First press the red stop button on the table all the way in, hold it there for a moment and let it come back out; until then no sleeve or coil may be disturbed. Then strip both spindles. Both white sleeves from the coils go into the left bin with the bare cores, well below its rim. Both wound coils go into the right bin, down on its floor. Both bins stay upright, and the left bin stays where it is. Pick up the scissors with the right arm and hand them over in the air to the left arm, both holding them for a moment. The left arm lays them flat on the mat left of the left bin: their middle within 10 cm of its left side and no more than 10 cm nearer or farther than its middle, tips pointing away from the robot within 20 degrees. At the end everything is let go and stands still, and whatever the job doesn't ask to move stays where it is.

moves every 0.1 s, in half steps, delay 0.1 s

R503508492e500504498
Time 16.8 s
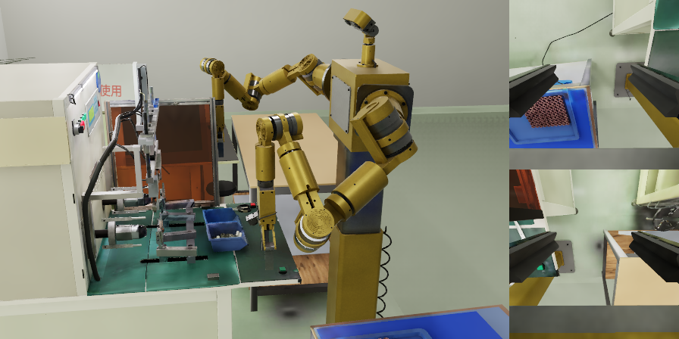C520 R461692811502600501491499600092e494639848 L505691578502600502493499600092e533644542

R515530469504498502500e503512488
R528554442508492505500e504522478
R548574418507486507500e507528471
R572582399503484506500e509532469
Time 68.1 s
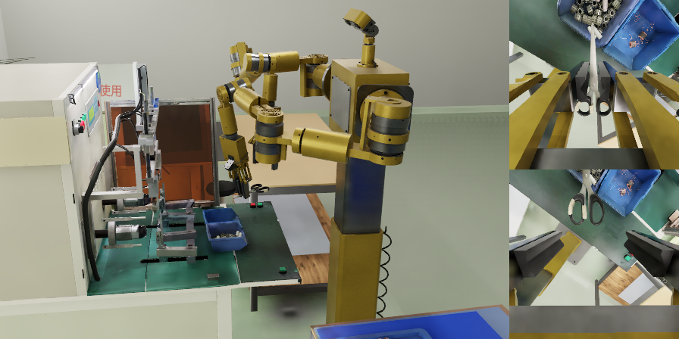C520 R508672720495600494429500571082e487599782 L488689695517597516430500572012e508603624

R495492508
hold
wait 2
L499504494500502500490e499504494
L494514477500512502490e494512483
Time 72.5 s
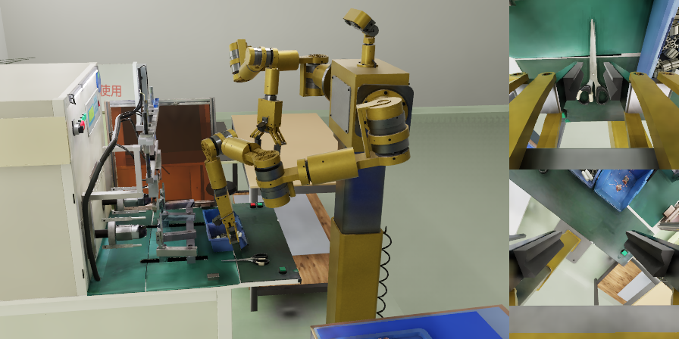C520 R508669724494600493429500570082e485597786 L484723653523597502491500600029e506626599

L507416452
L507426432
L502460456
L497488488
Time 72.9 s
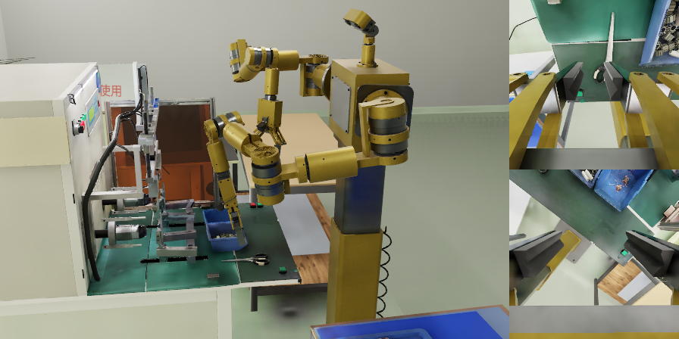C520 R508669724494600493429500570082e485597786 L487707643523597502491500600029e504620588

hold
hold
hold
hold
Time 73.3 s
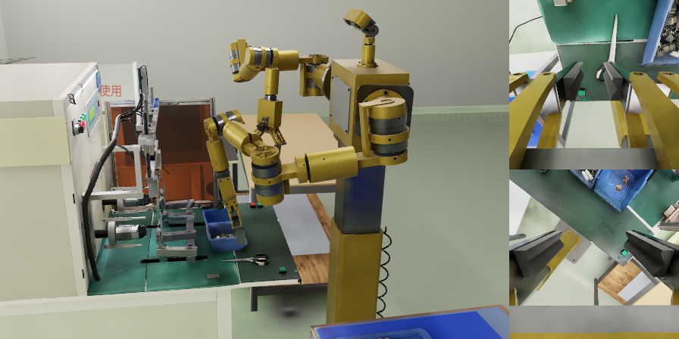C520 R508669724494600493429500570082e485597786 L487706642523597502491500600029e504619586

hold
hold
hold
hold
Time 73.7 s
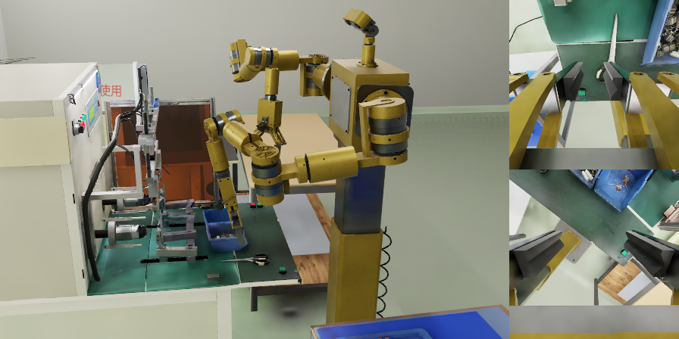C520 R508669724494600493429500570082e485597786 L487706642523597502491500600029e504619586

hold
hold
hold
hold
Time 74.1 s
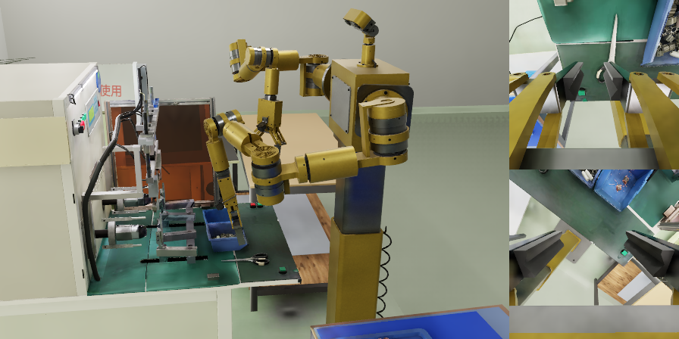C520 R508669724494600493429500570082e485597786 L487706642523597502491500600029e504619586

hold
hold
hold
hold
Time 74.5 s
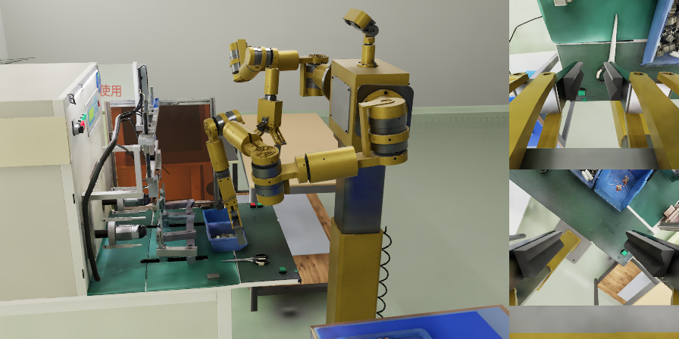C520 R508669724494600493429500570082e485597786 L487706642523597502491500600029e504619586

done
